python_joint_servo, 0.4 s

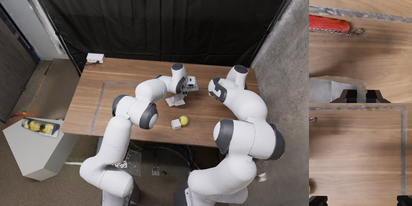R joints -8 6 -4 -126 0 132 33, 535 -365 240, 1 -1 -100, 0 -100 1, 73. L joints -19 45 -13 -87 -10 138 25, 631 -141 130, 0 -30 -95, -1 -95 30, 8. Camera -122 29 1237, 51 3 -86, 8 -100 1
right.servo_j([-0.137, 0.110, -0.075, -2.192, 0.008, 2.307, 0.568])
right.gripper.move(0.073)
left.servo_j([-0.333, 0.780, -0.222, -1.510, -0.177, 2.410, 0.436])
left.gripper.move(0.008)

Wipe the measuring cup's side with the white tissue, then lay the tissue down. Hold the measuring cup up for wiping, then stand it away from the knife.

right.servo_j([-0.174, 0.092, -0.106, -2.190, 0.011, 2.286, 0.499])
right.gripper.move(0.077)
left.servo_j([-0.435, 0.947, -0.176, -1.328, -0.124, 2.393, 0.343])
left.gripper.move(0.000)
